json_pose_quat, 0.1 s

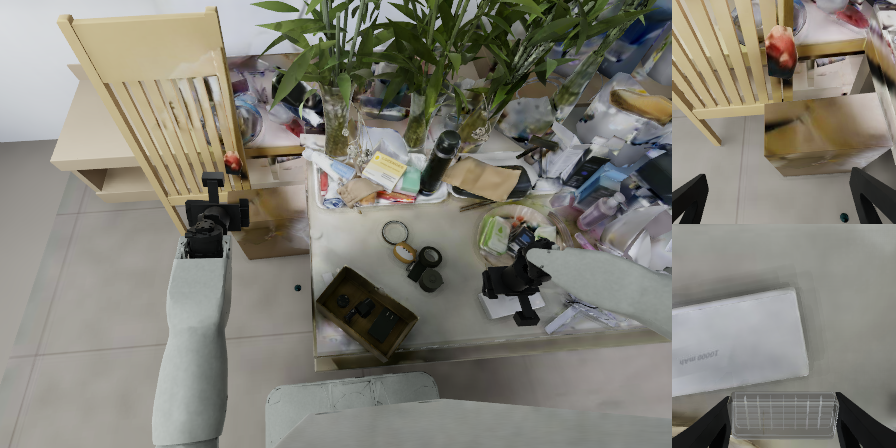R 346 -383 494, -3 0 -100, 4 100 0, 61. L 596 288 611, 78 8 -62, -1 -99 -14, 89. Base. Head -6 63. Camera 162 52 1324, 44 -5 -90, -10 -100 1
{"right": {"position": [0.346, -0.383, 0.494], "rotation": [0.014, -0.018, -1.000, -0.001], "gripper": 0.061}, "left": {"position": [0.596, 0.288, 0.611], "rotation": [0.061, -0.900, 0.036, -0.431], "gripper": 0.089}, "base": [0.000, 0.000, 0.000], "head": [-0.102, 1.107]}

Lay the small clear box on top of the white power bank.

{"right": {"position": [0.326, -0.437, 0.480], "rotation": [0.021, -0.003, -1.000, 0.018], "gripper": 0.056}, "left": {"rotation": [0.062, -0.899, 0.036, -0.432]}, "base": [0.000, 0.000, -0.001]}
